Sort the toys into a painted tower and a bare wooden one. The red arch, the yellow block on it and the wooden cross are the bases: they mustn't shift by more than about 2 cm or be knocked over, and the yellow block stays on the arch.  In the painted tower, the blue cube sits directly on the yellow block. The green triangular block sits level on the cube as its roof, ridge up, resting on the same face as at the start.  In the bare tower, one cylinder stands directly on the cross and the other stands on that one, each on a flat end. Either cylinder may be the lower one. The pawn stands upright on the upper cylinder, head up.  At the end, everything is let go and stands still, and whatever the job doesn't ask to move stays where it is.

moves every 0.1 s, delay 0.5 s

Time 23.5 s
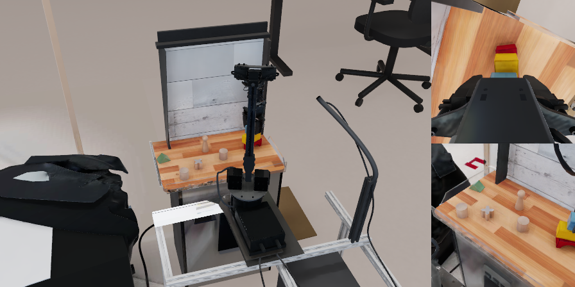C536 R531692536498600500440499580046

R496479501500483500509
R493480499501481500505
R490481498501481499500
R486485497501481499500
R482489496501480500500
R482493494500479500500
R482495494500480500500
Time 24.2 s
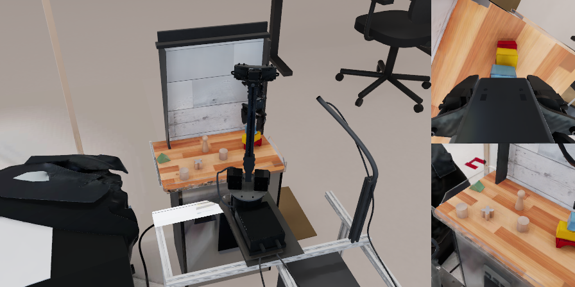C536 R531687535498600497428500569054

R481499493499480500500
R481500493499480500500
R481500493500480500500
R482500494501480500500
R481499494501480500500
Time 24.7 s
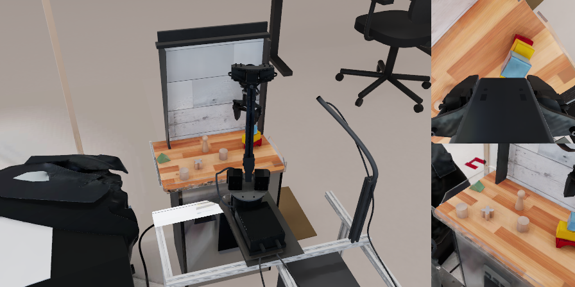C536 R525683535499600499408499540054

R481499495501480500500
R481500495501480500500
R482500494501480500500
R481500494501480500500
R481500495501480500500
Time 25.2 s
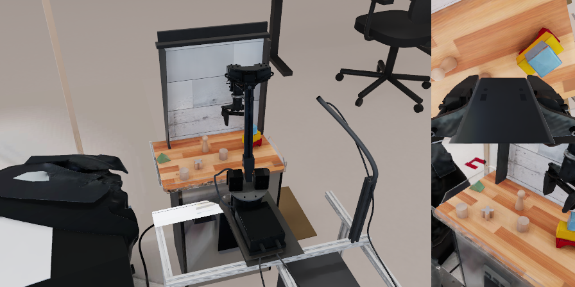C536 R516684531499600496400499503055

R481500495500480500500
R481500494501479501500
R482501495501480501500
R482501494501480500500
R481500494501480500500
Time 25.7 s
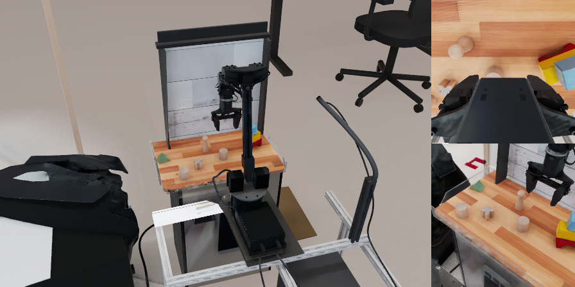C536 R508686528500600496405499468055

R481501494500480500500
R482501494500480500500
R481502494501480500500
R481502494501480500500
R481502494500480501500
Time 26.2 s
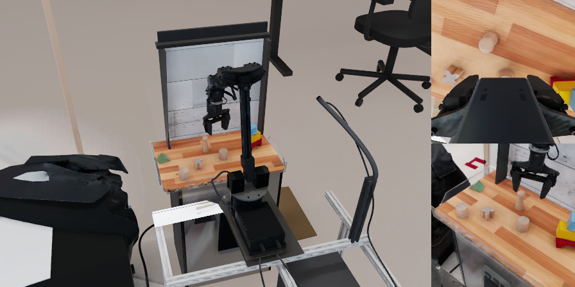C536 R501687526500600497420498439055

R482502494500480500500
R482501494500480500500
R481501494500480501500
R481502494501480500500
R481504495501480500500
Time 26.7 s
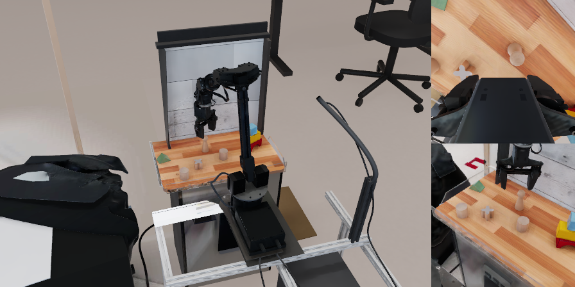C536 R492688524500600498450499414055

R480503494500479500500
R481503495500480500500
R481503496500480500500
R481503496500480500500
R480503497500480500500
